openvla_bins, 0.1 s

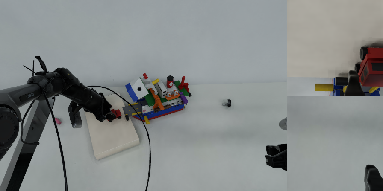R 322 132 430, -3 9 100, 100 -8 4, 20. L -123 60 647, 48 47 74, -39 -65 66, 43. Camera 585, -3 -68 -73

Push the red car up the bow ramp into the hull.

128 128 128 128 128 128 49 128 128 128 128 128 128 113
